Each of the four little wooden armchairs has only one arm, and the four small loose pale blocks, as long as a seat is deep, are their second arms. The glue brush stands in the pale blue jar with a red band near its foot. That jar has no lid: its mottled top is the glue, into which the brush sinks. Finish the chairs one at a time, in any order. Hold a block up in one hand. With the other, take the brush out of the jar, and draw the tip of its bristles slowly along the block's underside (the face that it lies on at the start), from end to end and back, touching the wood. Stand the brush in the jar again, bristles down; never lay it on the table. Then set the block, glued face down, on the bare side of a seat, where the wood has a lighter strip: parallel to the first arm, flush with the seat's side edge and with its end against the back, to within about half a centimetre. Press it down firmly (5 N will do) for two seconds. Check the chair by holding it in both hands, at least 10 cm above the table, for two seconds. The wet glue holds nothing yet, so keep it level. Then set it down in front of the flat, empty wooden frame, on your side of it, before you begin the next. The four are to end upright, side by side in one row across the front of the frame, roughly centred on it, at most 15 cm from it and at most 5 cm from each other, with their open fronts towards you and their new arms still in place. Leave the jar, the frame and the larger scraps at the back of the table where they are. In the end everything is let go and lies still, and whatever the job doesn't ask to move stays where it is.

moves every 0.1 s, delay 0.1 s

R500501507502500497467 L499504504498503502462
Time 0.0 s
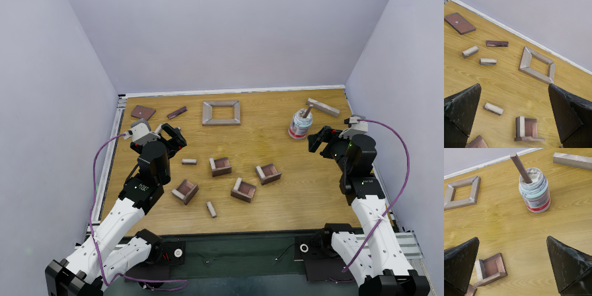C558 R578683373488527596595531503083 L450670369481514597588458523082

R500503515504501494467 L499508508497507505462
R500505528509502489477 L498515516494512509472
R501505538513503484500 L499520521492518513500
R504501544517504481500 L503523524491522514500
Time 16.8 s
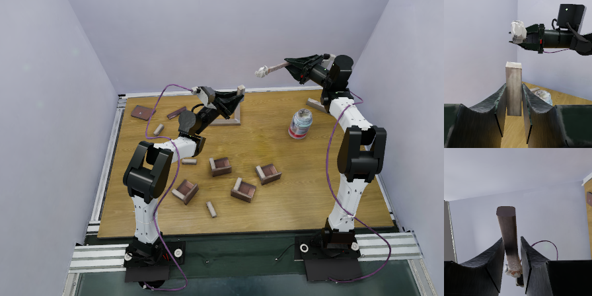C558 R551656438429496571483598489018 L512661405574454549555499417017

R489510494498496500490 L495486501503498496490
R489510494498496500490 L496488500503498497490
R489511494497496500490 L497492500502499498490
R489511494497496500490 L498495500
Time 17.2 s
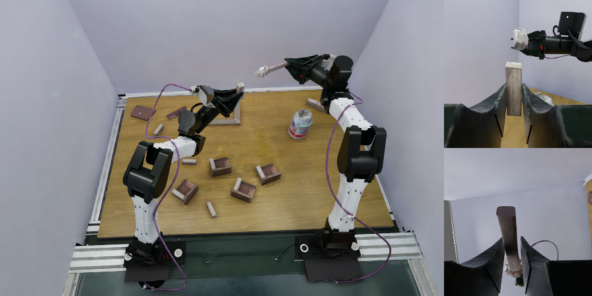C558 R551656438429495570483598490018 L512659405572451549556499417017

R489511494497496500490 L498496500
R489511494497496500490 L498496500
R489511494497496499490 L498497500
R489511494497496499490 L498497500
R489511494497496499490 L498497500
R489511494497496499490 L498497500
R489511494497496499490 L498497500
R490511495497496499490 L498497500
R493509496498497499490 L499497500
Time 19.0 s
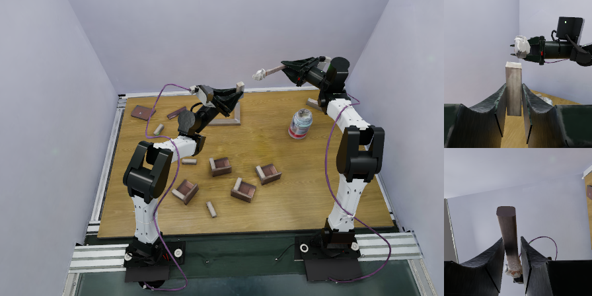C558 R548658436427496568483598487018 L512658405571450549556500417017

R501502500
R500503501502501498490
R498503501503501497490
R497504502505502495490
R495503502506502495490
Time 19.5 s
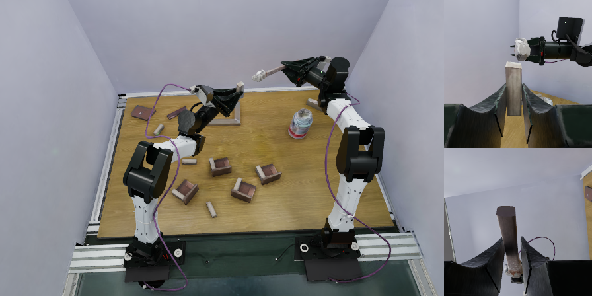C558 R548659436427496568485598489018 L512658405571450549556500417017

R494502502504502496490
R494502502503502497490
R496500502
R497500502501502499490
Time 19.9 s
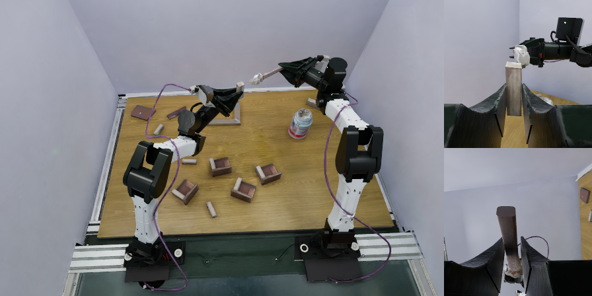C558 R546659435426497567488599492018 L512658405571450549556500417017

R497500502
R496499501500501500490
R496499501
R496499501
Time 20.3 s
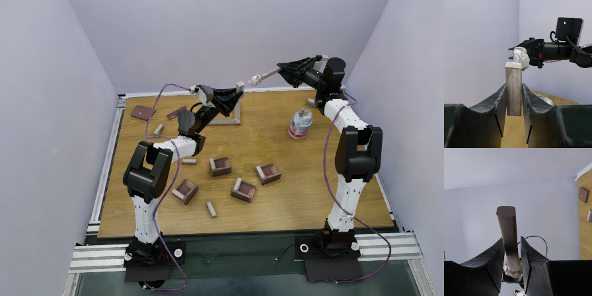C558 R545660435425497566489599493018 L512658405571450549556500417017

R495499501
R495499501500501501490
R495499501
R496498501
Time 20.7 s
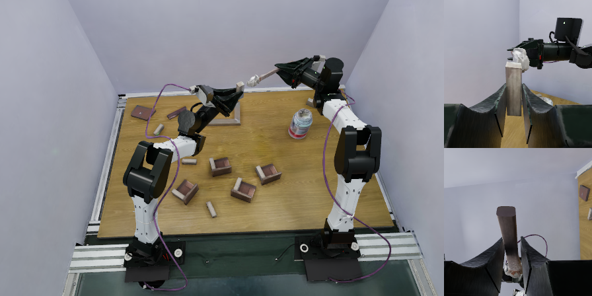C558 R543660435424497565489599492018 L512658405571450549556500417017

R496498501
R496498501500501501490
R496497501
R496496501
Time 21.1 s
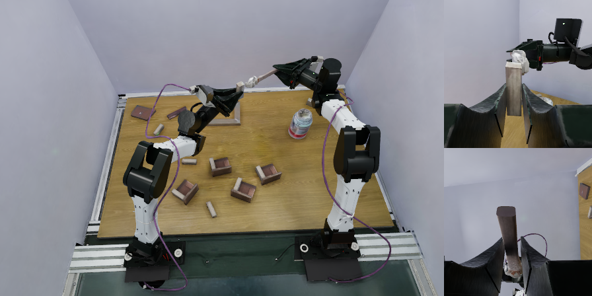C558 R541660434424497565489599492018 L512658405571450549556500417017

R496496501
R495496501501501501490
R495496501
R495496500
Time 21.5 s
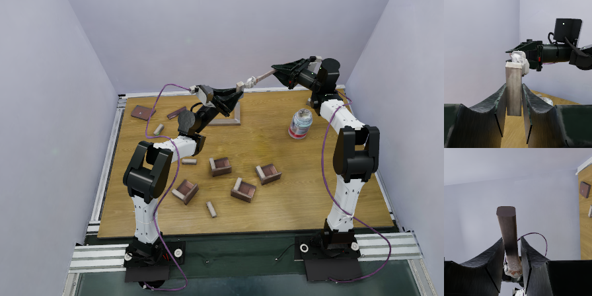C558 R540660434423497564489599492018 L512658405571450549556499417017

R493496500501500501490
R492496499
R492496499
R500500500500500500490
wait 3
R498499500499500501490
R497499500498500502490
R497499500497500503490
R496498501497500503490
R496498501497500503490
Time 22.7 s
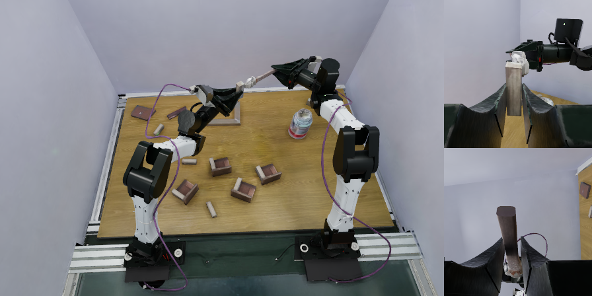C558 R540660434423497564489599491018 L511658405571450549557499418017

R496498501497501503490
R497499501499501502490
R497499502500502500490
R497500502501502499490
